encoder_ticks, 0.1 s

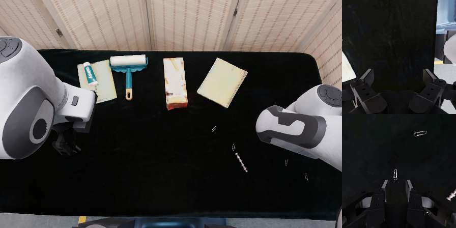R joints -10 7 -7 -150 2 157 52, 419 -372 71, 1 0 -100, -91 42 -1, 30. L joints -1 -40 1 -154 1 111 45, 317 255 289, -6 1 -100, -100 0 6, 85. Camera 152 -9 867, 38 3 -92, 7 -100 -1
1940,2123,1972,341,2071,3832,2638,30,2042,1596,2056,290,2057,3314,2560,85

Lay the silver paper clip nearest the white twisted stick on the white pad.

1938,2172,1971,362,2084,3855,2657,30,2042,1596,2056,290,2057,3314,2560,85
